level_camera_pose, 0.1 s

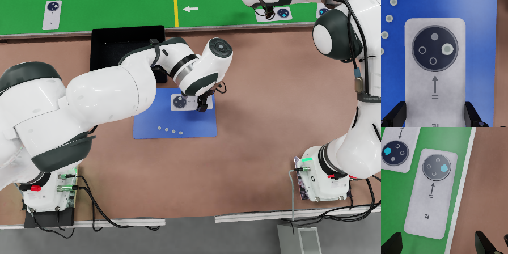R 325 908 835, 31 94 10, 30 0 -95, 90. L 35 948 417, -14 99 -1, -4 1 100, 74. Camera 1029, 0 95 31, 100 0 0
R581727459531594510530500405090 L509737354486599499496501600074

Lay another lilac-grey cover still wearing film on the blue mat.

R582731463533594507523500403090 L507732354486599499496500600060
